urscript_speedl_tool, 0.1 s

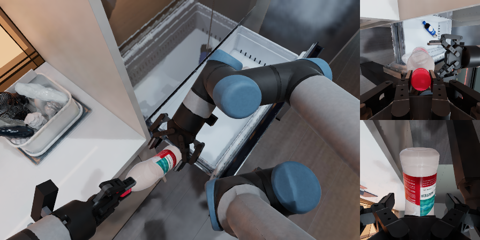R -52 593 171, -52 61 -59, 75 0 -66, 85. L -131 527 80, 51 65 57, 43 -76 49, 27. Camera 1057, -1 90 43, 100 2 0

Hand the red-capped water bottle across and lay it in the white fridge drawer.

speedl(in_tool([0.005, 0.001, 0.061, 0.00, 0.00, 0.00]), a=5) # right
rq_move(12) # right
speedl(in_tool([0.000, 0.000, 0.000, 0.00, 0.00, 0.00]), a=5) # left
rq_move(254) # left
